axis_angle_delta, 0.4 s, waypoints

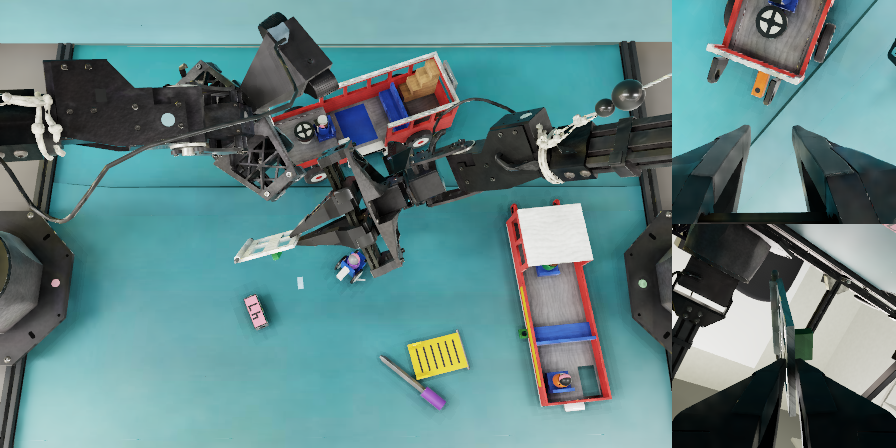R 42 55 137, -28 90 -34, -76 -42 -50, 4. L 146 99 185, 36 -18 -92, -75 -64 -16, 22. Camera -149 8 809, 29 1 -96, 0 -100 -1

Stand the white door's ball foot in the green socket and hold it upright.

right position: 2.6 -2.8 -0.2; rotation: 0.01 0.92 -0.38 20.6; gripper: 0.0
left position: -3.9 -1.6 0.8; rotation: -0.29 -0.51 0.81 17.3; gripper: 2.1
